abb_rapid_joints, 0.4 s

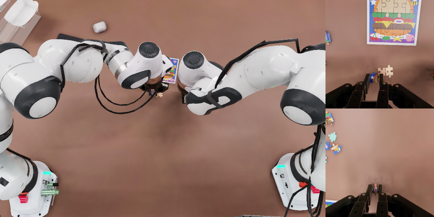R joints 53 23 -2 -130 -4 156 151, 341 -95 28, 6 0 -100, -99 9 -6, 17. L joints -43 32 -12 -115 8 146 -50, 354 39 29, -1 -1 -100, -16 -99 1, 19. Camera -187 17 1302, 34 -1 -94, -3 -100 0
T_ROB_R: MoveAbsJ [53.0,22.8,-1.5,-130.4,-3.6,156.0,151.4], vmax, fine, tool0;
T_ROB_R: g_MoveTo 17.3;
T_ROB_L: MoveAbsJ [-43.1,31.9,-12.2,-115.3,8.3,146.0,-49.7], vmax, fine, tool0;
T_ROB_L: g_MoveTo 19.1;

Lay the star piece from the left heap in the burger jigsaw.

T_ROB_R: MoveAbsJ [54.1,22.8,-2.6,-130.4,-3.2,156.1,151.4], vmax, fine, tool0;
T_ROB_R: g_MoveTo 17.2;
T_ROB_L: MoveAbsJ [-44.7,33.6,-10.6,-113.2,9.0,145.5,-52.7], vmax, fine, tool0;
T_ROB_L: g_MoveTo 18.9;
